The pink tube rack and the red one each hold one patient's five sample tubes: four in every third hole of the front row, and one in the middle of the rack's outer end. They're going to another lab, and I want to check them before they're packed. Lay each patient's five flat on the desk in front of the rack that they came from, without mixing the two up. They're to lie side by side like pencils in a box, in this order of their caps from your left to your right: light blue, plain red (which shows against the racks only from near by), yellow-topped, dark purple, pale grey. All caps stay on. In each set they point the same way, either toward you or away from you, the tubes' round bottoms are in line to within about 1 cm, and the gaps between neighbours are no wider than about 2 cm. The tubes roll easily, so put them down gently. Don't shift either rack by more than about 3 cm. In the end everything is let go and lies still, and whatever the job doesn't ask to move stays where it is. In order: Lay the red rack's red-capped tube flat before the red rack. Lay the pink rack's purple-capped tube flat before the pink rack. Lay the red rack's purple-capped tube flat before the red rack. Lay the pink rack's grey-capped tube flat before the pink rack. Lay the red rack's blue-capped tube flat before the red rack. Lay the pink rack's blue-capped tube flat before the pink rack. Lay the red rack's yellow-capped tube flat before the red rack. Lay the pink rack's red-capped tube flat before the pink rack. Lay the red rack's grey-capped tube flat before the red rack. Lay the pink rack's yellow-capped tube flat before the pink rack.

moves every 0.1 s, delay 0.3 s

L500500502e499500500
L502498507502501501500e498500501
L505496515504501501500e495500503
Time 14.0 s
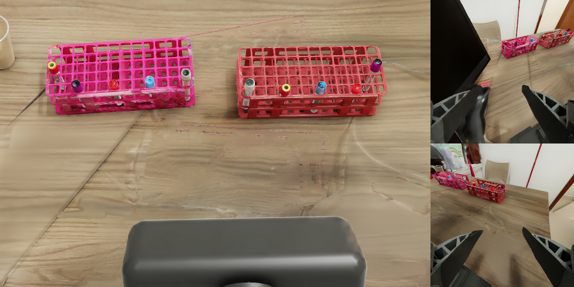C563 R603683316468559574591499541082e573666211 L402683315529558576593502463083e438666212

L508493522505502502500e493500504
L511491529507503503500e489500506
L515488535508504503500e487500508
L519486537509504502500e485499509
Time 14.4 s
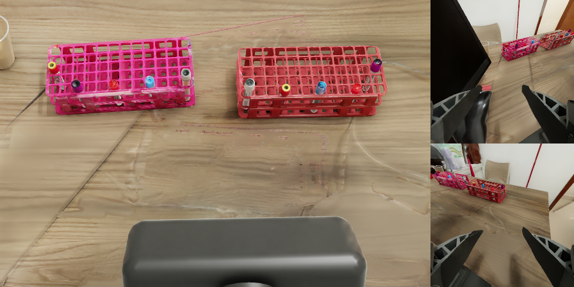C563 R603683316468559574591499541082e573666211 L404682320529556578592506462083e436666213

L523483540511504502500e484498509
L527483541511504501500e483498510
L531482541510503500500e482497512
L534482540510503499500e481497512
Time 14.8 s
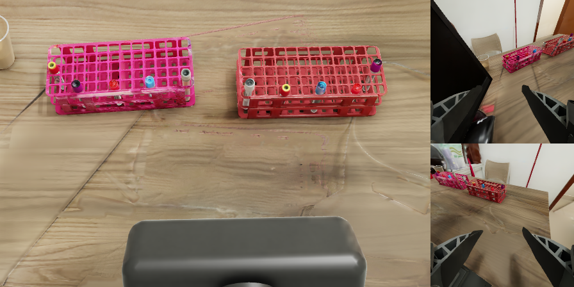C563 R603683316468559574591499541082e573666211 L410676336530546584590515460083e430666216

L537482537510503498500e481496513
L537485533509502496500e481494513
L538488530508501495500e481493513
L537492525506500495500e481492513
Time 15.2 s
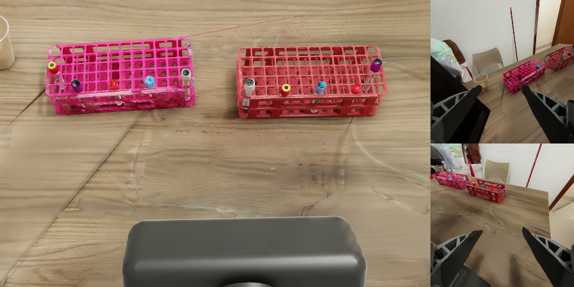C563 R603683316468559574591499541082e573666211 L422669353532532589590520460083e423664220

L536497520504499494500e481492513
L533501516502498494500e481491513
L530506512500497494500e482490513
L526511508499496495500e483490513
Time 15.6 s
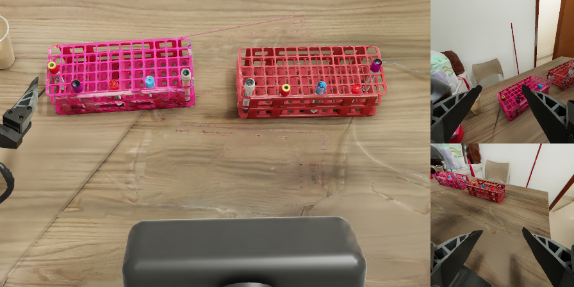C563 R603683316468559574591499541082e573666211 L435665365532520593592517464083e415661225

L522516504497496495500e484490512
L518521501495495495500e485489512
L513524498494494497500e486489511
L509526494494494498500e487489509
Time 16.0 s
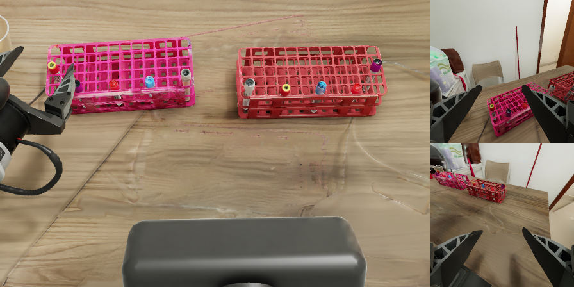C563 R603683316468559574591499541082e573666211 L445669369527519594595508471083e408657229

L505526492494494498500e488490508
L503527490493494499500e490490508
L500525490493495500500e491491507
L499521490494496500500e493493506
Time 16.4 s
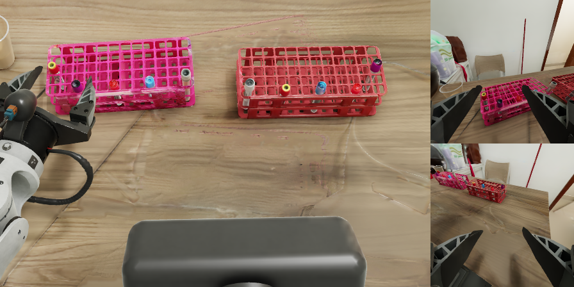C563 R603683316468559574591499541082e573666211 L448680367518526595598501481083e403653233

L497517492495496501500e494494504
L498513493497497501500e496496504
L500507496e498497502
L500503498e499499501
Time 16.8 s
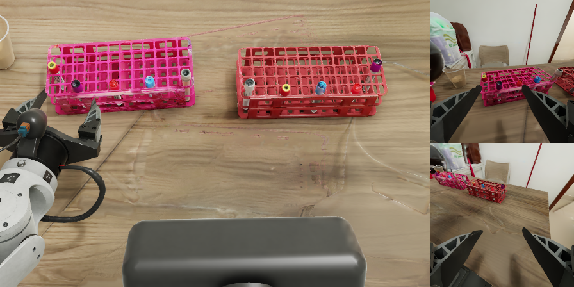C563 R603683316468559574591499541082e573666211 L447690363511534593599500489083e400650235

hold
hold
hold
hold
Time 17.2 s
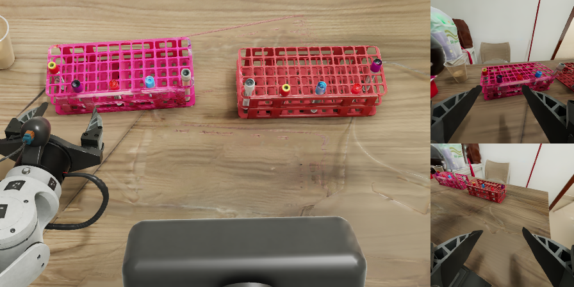C563 R603683317468559574591499541082e573665212 L447691362510535593599500490083e399649235

R500500502e501500500
R498498508502499499500e503500501
R496496518504498498500e506499502
R493494526506498498500e510499504
R489492532507497497500e512499505
R485490537509497497500e515498506
R480488542510496498500e517497507
R475488543510496499500e520496508
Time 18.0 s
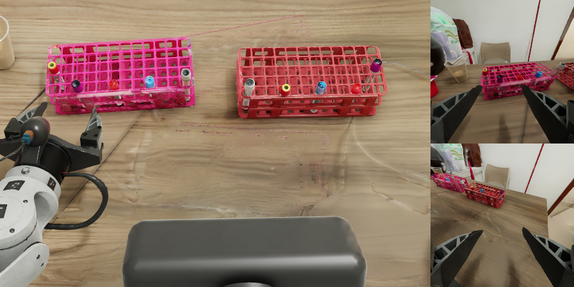C563 R601681326468554578590492542082e577665213 L447691362510535593599500490083e399649235

R473487543510497500500e520495508
R469489541510498501500e520495509
R467491538509499503500e521494509
R466494534507500504500e521493510
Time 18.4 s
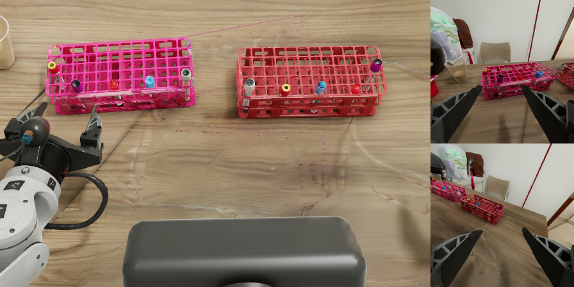C563 R591675344466542584589484543082e584663216 L447691362510535593599500490083e399649235

R467497530506501504500e521492511
R467502525504502505500e521491511
R470508519502503506500e520490510
R473512513500504506500e519490510
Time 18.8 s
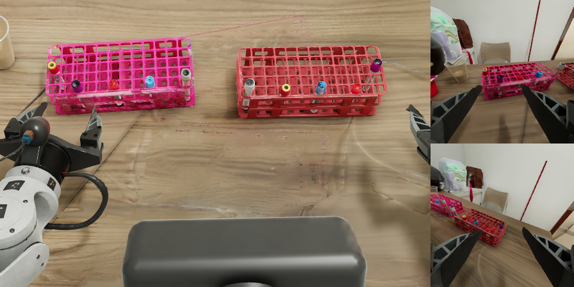C563 R579671358466529590590484539082e592660220 L446691362510535593599500490083e399649235

R478518509498505506500e518489510
R481521505497505505500e517489510
R486525500496506504500e515490509
R490526496495506503500e513490508
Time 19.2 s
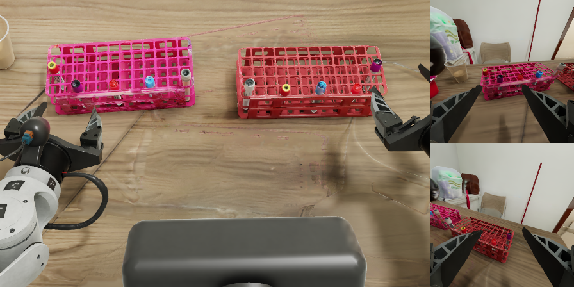C563 R569675365471525592594492532082e600656225 L446691362510535593599500490083e399649235

R494526494494505502500e511491507
R497523494494505501500e510492506
R499520493495505501500e508494505
R499515494497503501500e506495504
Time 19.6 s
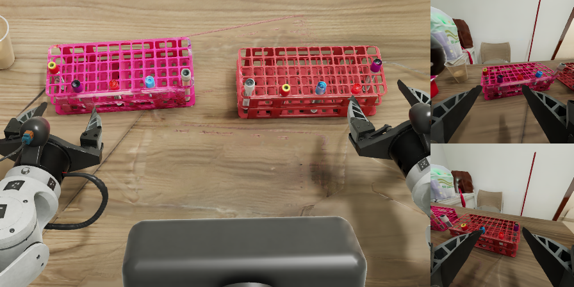C563 R565684364478530593597498524082e605653228 L446691362510535593599500490083e399649235

R499509496498502500500e503497502
R500504499e501499501
hold
hold
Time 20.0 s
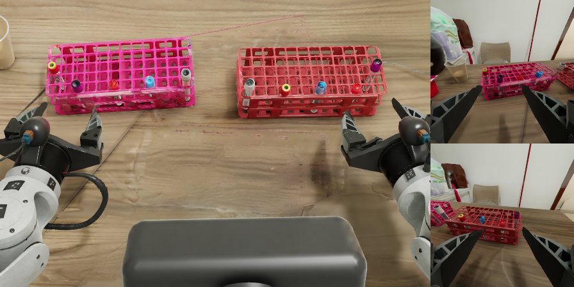C563 R565692361484535592598500518082e608650230 L446691362510535593599500490083e399649235

hold
hold
R499502507500500500460 L501502507499500500460
R498505514500500500460 L501505514499500500460
R497507520500500500462 L503505521500500500462
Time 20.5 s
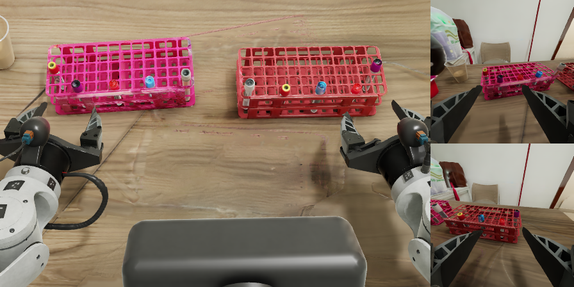C563 R565692362484536592598500518082e608651231 L446691362510535593599500490083e399650236

R496508523500500500482 L504506524500500500480
R497507522500500500493 L505505523501500499492
R497507520 L505504520
R498505514 L504503514
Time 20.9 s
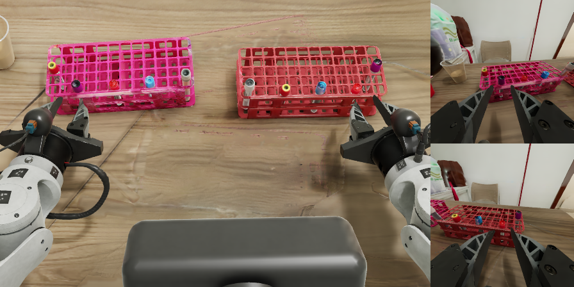C563 R564694367484536592598500517034e606654235 L446694368509537593600500490035e401653239

R499503508 L503501509
R499502504500500500478 L503501504500501500479
R499501502500500500479 L503501502500501500479
R500500501500499500490 L502500501500500500488
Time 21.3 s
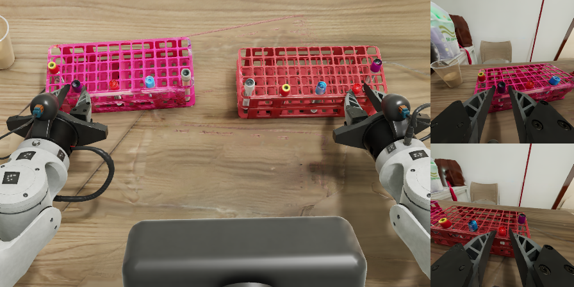C563 R563697374484536592598500517030e603658241 L447696375509536593600500491031e404657244

R500500500500499500495 L502499500500500500495
R501493500500500500495 L502492499500501500495
R500486500500500500495 L502486498500501500495
R500473499501500500504 L500473498500500501504
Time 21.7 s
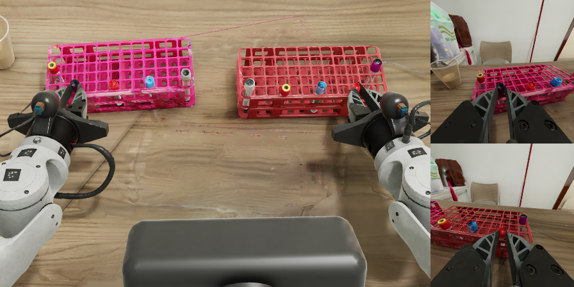C563 R563697375483536592598500518013e604658241 L447696375509536593600499491015e404657245

R500464498 L501464496
R500459498 L501458497
R500459499 L501460496
R496469495496500499500 L504469493496500500500
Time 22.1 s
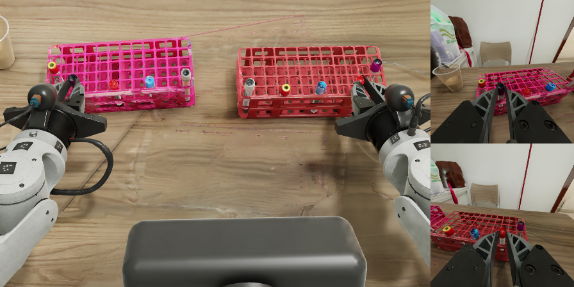C563 R563688374484536592598500518013e605657241 L447687374509537593600500490015e403655244

R493478491491501499500 L507478490492499501500
R488485487487502499500 L512486488487499502500
R485492485484502498500 L516492486483499501500
R481499484482502498500 L518496486483499501500
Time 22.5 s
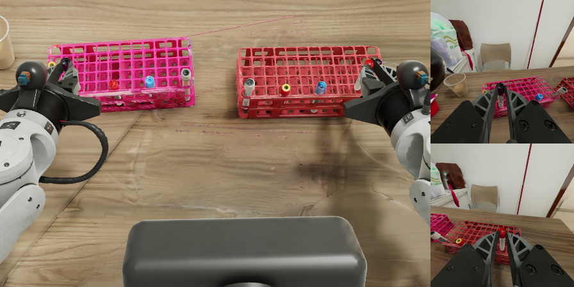C563 R562676372485544589599500517013e606656243 L448676371508544590600500491015e402654246

R481505483481503499500e490510534 L519501486482498501500e520515532
R479512483481502500500e506493538 L521511485481498500500e517509535
R483520481479502497500 L519516486481499502500
R483526482479502497500 L519523486481499501500
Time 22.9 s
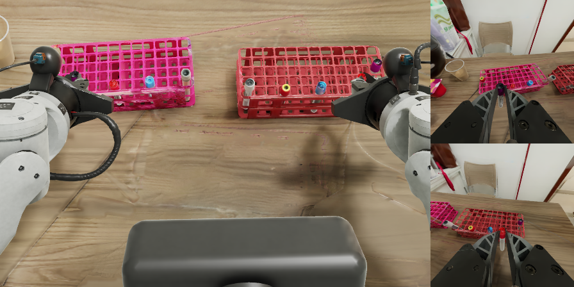C563 R556678364491567574599501511013e600661252 L454678363504569573600500495015e407659255

R481529483480502499500e510480538 L520526486481499501500e482465545
R482532482479503499500e528456546 L517529484479499502500e472446552
R488534482478503497500 L507527487480499505500
R488531482478503498500 L510524488480499504500
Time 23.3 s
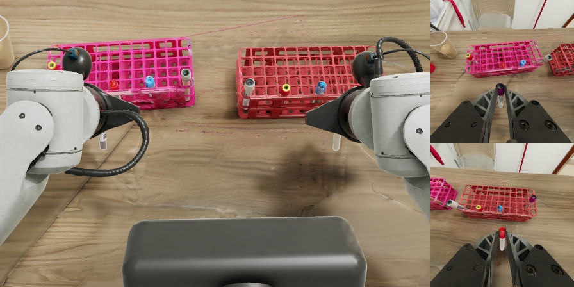C563 R548689354495587549600502507013e601657267 L464690355504588548600497497015e410657270

R487528481478503499500e499466543 L514524486479499503500e509468542
R491518487483502498500 L511514492484499502500
R493511491487502498500 L509507495488499501500
R495505496493502500500 L506502498494499500500e506489514
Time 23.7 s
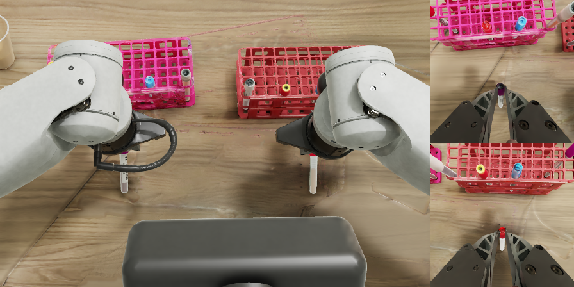C563 R542703344498599516600501502013e605644283 L469703346501599516600499500015e406642286

L502499502e502493506
L500498502
hold
hold
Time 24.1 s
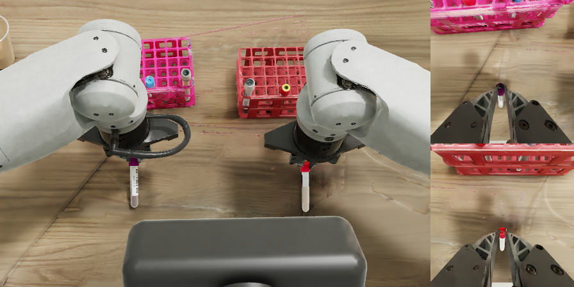C563 R540706342501600505600499500013e603638291 L472704345500600505600500501015e409637293

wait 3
R500505500 L500507500
R500511500 L500513501
R500515501 L500518502
R500516503e500491507 L501518504e503492508
R500516502e501487508 L501518502499500501490e502488510
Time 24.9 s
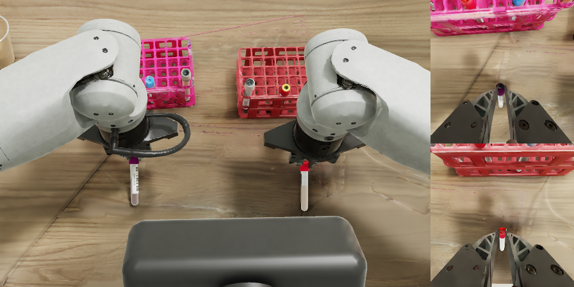C563 R540708342500600505600500500013e603638292 L471707345501600506600499501015e409636294

R505513503 L497513505
R504509501 L498509504501501501504
R501506500 L499507501
R500505499500499500514e501490505 L499505499499500500514e500490505
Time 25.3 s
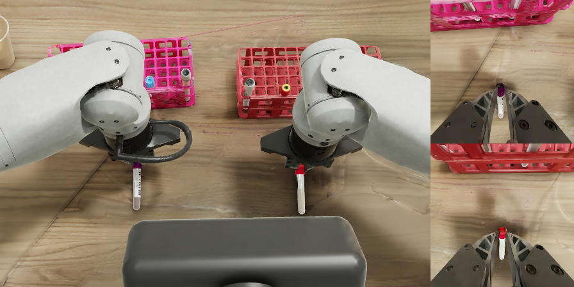C563 R540713344500600505600500500014e602636293 L472713347500600505600500502015e410635296

R500504499500499500506e502487507 L499504498499500500506e500487506
R503500501 L497499503
L499499502
hold
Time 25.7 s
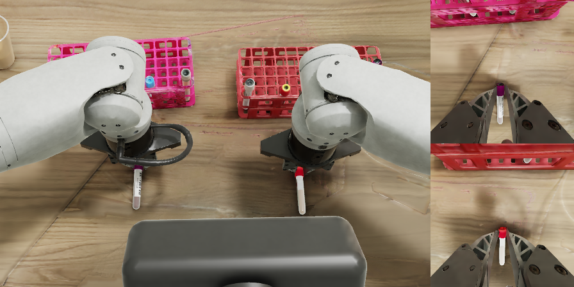C563 R540715343499600505600500501023e602634294 L472715347501600505600499501023e410633297

hold
hold
R501491500 L500491500
R501482500 L500482500
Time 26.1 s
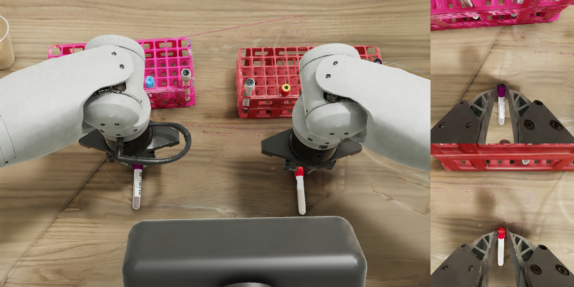C563 R540715344500600505600500501019e603633295 L472715347501600505600499501021e410631297

R505471507506500500500 L504467505506501500500
R510466512511499499500e515478493 L507457509511502500500e491476502
R520467522520499499510e523477480 L513457515521503499509e489477499
R528470529528498499510 L516460521528504498509
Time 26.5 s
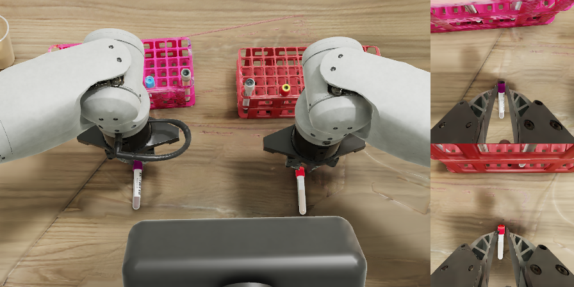C563 R541709344500600507600500500019e606630293 L472708347500600507600500501021e408629297

R533478528531498499505 L520471518531507497506
R534483529533498500500 L522478519534507497500
R536492528533498500500 L523489515533506497500
R537498527533498500500 L524495514532506496500
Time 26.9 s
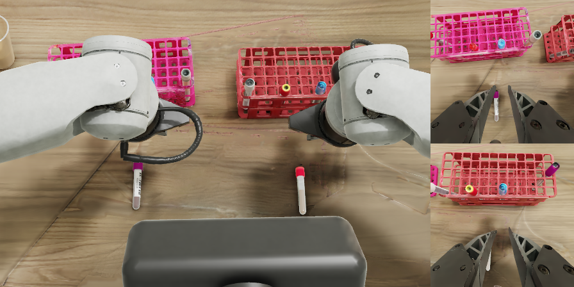C563 R552696358500589545600500502029e615623283 L478692357503589545600499496029e405625296

R534505523529498500500 L523502511529506495500
R534509522527499499500 L521507510527506495500
R526509516519500499500 L514510507519504497500
R517511509511500500500 L509510503511503499500
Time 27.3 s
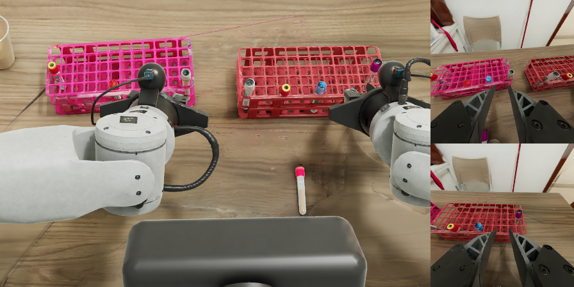C563 R565691372495555584600501505029e621622269 L487685367511555583599499488030e405630294

R507505505506499500500 L505504502505502499500
R502505500 L502504499e501506497
R498501499 Le500505497
R498501499
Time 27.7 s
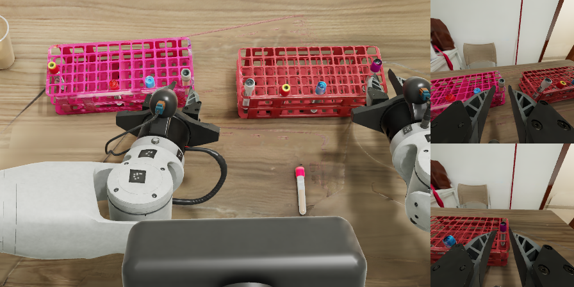C563 R574693378495536593600500505029e621624268 L491688370516536592599500483030e408636293

R498501499
hold
hold
hold
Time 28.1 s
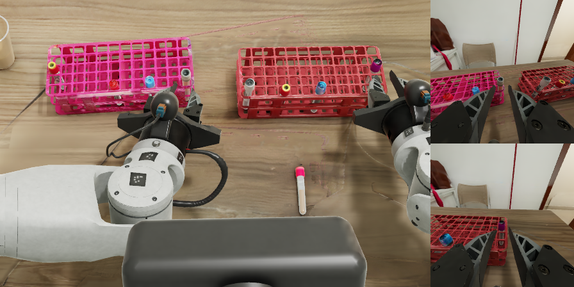C563 R573693378495536593600500506029e620625269 L491688369516536592599500483030e409637293

hold
R499503509 L502503509
R500506517 L503506517
R502505520 L504506519
R503504519 L504504517
R502502513 L504502511
R502500508 L503501506
R502499504500501500479 L502501503500500500479
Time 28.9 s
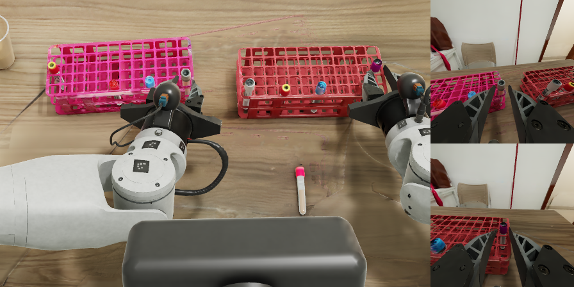C563 R572696384494536593600500506029e619627272 L492691376516536592598500483030e410638294

R502499503500501500479 L501500502500500500479
R502498502500500500490 L501499501500500500489
R502498502500500500495 L501498500500500500494
R503491501500501500494 L501491499500500499494
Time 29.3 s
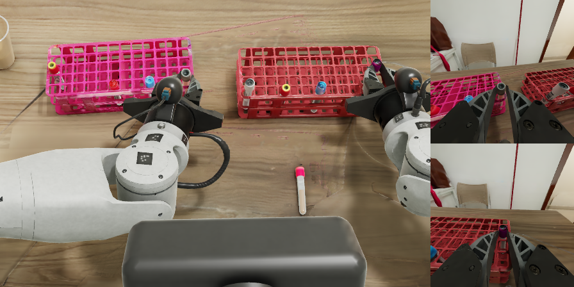C563 R572697386494536593600500506014e618628273 L492691378516536592599500483015e411638295

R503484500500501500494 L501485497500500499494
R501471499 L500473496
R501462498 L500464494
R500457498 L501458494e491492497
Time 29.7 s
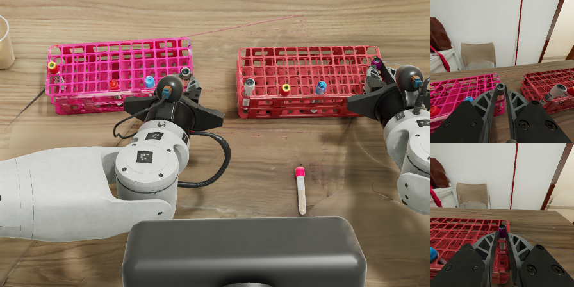C563 R572695386495537593600500506014e619627273 L492689378516536592598500483015e411638295

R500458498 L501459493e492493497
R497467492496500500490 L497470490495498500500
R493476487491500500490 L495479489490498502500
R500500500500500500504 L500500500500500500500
